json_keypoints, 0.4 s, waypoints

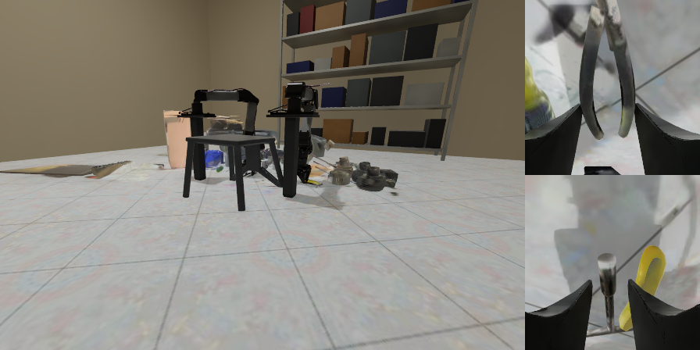R 254 -291 20, 17 17 -97, 98 -16 14, 35. L 232 91 21, 20 -1 -98, -4 -100 0, 52. Camera -979 -711 366, 84 49 -24, 50 -86 1
{"right": {"points": [233.9, -311.1, 136.8, 226.7, -286.2, 16.4, 280.8, -295.2, 24.1]}, "left": {"points": [207.0, 92.4, 138.8, 230.2, 55.7, 21.3, 232.8, 127.2, 21.3]}}

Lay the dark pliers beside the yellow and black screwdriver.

{"right": {"points": [230.6, -310.2, 134.6, 222.2, -284.8, 14.4, 276.9, -293.5, 21.7]}, "left": {"points": [207.2, 92.3, 138.8, 230.7, 65.2, 21.4, 232.6, 117.4, 21.3]}}
